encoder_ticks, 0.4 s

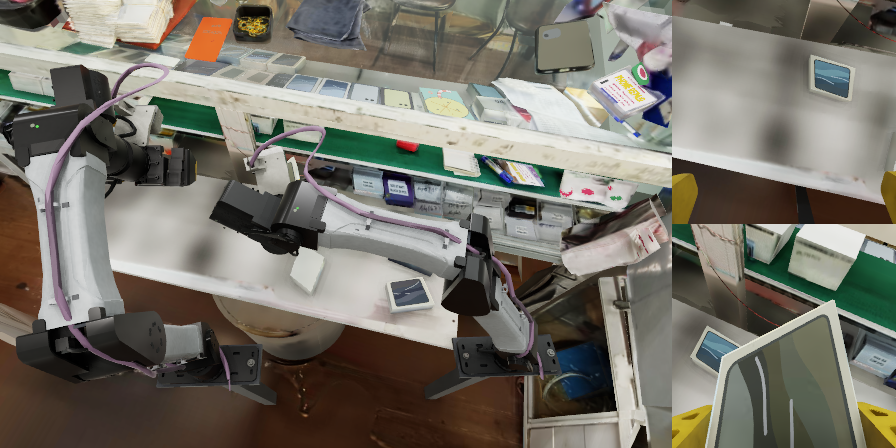R joints 73 126 128 -63 50 44, 268 136 265, 83 8 -55, 18 -97 13, 62. L joints 12 77 97 -83 6 12, 277 351 320, 46 -1 -89, -3 -100 0, 94. Camera -141 41 849, 50 0 -87, -3 -100 -1
2879,3478,3504,1334,2621,2552,62,2184,2923,3147,1109,2115,2188,94

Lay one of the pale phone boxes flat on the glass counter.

2857,3442,3636,1218,2700,2590,46,2184,2923,3147,1109,2115,2188,94
